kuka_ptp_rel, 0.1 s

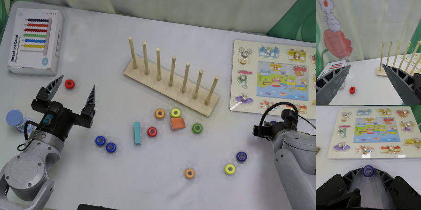R joints -103 -35 74 -106 74 40 -30, 383 -318 23, 50 0 -87, 0 -100 0, 27. L joints 137 -64 -92 -135 -19 11 8, 359 199 199, 96 -14 -26, -15 -99 -3, 78. Camera 81 -39 1092, 28 4 -96, 16 -99 0

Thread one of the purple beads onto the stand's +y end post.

R: PTP_REL {A1 -0.62, A2 0.49, A3 1.26, A4 -3.33, A5 1.95, A6 1.57, A7 -2.15}
R: GRIP(0.0)
